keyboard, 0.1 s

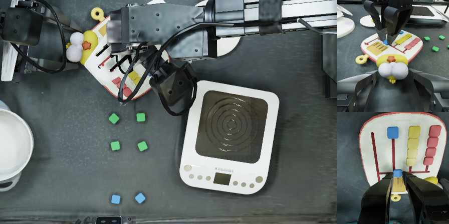R 23 848 109, -4 100 1, -75 -2 -67, 13. L -60 866 105, 87 47 -15, -14 -5 -99, 52. Camera 884, 11 99 0, 99 -11 0

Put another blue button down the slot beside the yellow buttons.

R> a1 x13 L> x38
